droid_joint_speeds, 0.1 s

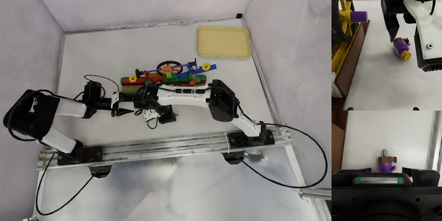R joints 72 136 116 -84 7 -24, 145 -27 55, 4 -27 -96, -99 -11 -1, 58. L joints -24 96 23 31 63 39, 200 147 81, -6 -95 -31, -100 6 -1, 52. Camera -145 5 885, 36 -2 -93, -9 -100 -2

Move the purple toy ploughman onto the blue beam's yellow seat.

[-0.02, -0.03, -0.06, 0.05, 0.01, -0.04, 0.38, -0.01, 0.01, 0.01, 0.02, 0.04, 0.05, 0.44]
